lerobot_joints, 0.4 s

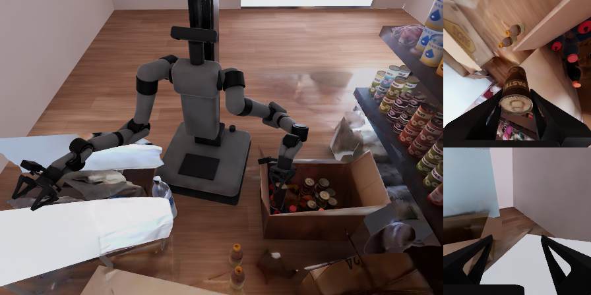R joints -11 9 22 -107 9 35 -4, 688 -400 598, 96 -24 -11, -24 -97 0, 89. L joints 39 40 71 -133 -19 -50 -84, 357 417 470, 52 1 -85, -74 50 -44, 48. Torso joints 150. Base. Camera 981 325 1347, -66 -15 -74, -23 97 0
{"right_j1.pos": -11.3, "right_j2.pos": 9.2, "right_j3.pos": 22.2, "right_j4.pos": -106.8, "right_j5.pos": 8.7, "right_j6.pos": 34.8, "right_j7.pos": -4.1, "right_grip.pos": 99, "left_j1.pos": 39.0, "left_j2.pos": 39.9, "left_j3.pos": 70.7, "left_j4.pos": -132.6, "left_j5.pos": -19.2, "left_j6.pos": -50.1, "left_j7.pos": -84.1, "left_grip.pos": 53, "t1.pos": 150.4, "forward.pos": 0.0, "left.pos": 0.0, "turn_left.pos": 0.0}

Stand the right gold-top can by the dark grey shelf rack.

{"right_j1.pos": -11.3, "right_j2.pos": 9.2, "right_j3.pos": 22.2, "right_j4.pos": -106.8, "right_j5.pos": 8.7, "right_j6.pos": 34.8, "right_j7.pos": -4.1, "right_grip.pos": 99, "left_j1.pos": 32.2, "left_j2.pos": 49.3, "left_j3.pos": 47.3, "left_j4.pos": -135.4, "left_j5.pos": -29.5, "left_j6.pos": -33.1, "left_j7.pos": -78.7, "left_grip.pos": 5, "t1.pos": 150.4, "forward.pos": 0.0, "left.pos": 0.0, "turn_left.pos": 0.0}
